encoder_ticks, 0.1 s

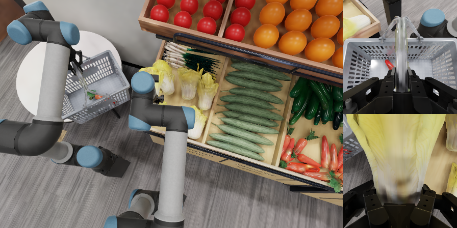R joints -156 -99 90 -90 -88 -3, 362 64 468, 13 10 -99, 46 -89 -3, 61. L joints -159 -90 72 -47 -107 146, 323 440 502, -26 -42 -87, -85 52 1, 18. Camera 94 -199 1331, 29 16 -94, 48 -88 0
268,917,3074,1021,1049,2009,61,243,1029,2863,1508,826,3714,18

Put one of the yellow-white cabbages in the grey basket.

280,934,3056,1030,1057,2004,21,243,1029,2863,1508,826,3714,0
